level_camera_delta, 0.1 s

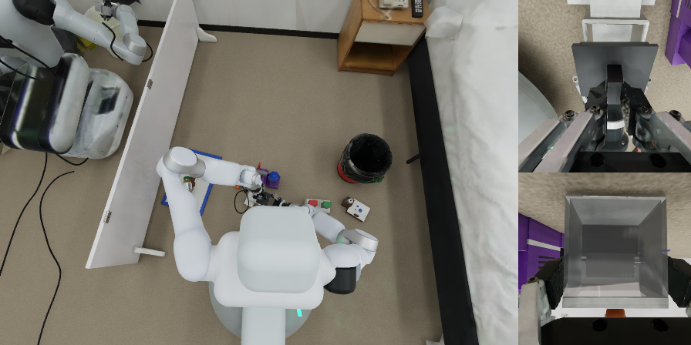R 30 1443 313, -81 47 35, -39 0 -92, 76. L 32 1339 310, 28 95 -12, 39 0 92, 14. Camera 1491, 0 95 32, 100 0 0

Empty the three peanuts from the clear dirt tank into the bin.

R502504498499500498460 L499502502502500501486
